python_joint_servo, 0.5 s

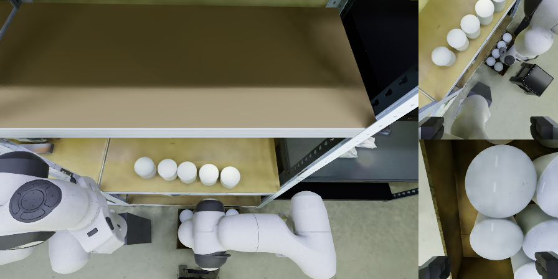R joints 12 83 -1 -110 -3 168 41, 0 -76 -331, 3 -42 -91, 99 12 -3, 78. L joints 8 -77 -3 -154 -2 79 25, 33 224 442, 2 -2 -100, -81 -59 0, 78. Camera -23 -48 1092, 41 0 -91, 2 -100 1
right.servo_j([0.204, 1.454, -0.011, -1.922, -0.048, 2.940, 0.724])
right.gripper.move(0.078)
left.servo_j([0.148, -1.342, -0.054, -2.696, -0.041, 1.383, 0.437])
left.gripper.move(0.078)

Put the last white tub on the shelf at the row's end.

right.servo_j([0.229, 1.478, -0.033, -1.893, -0.050, 2.952, 0.741])
right.gripper.move(0.077)
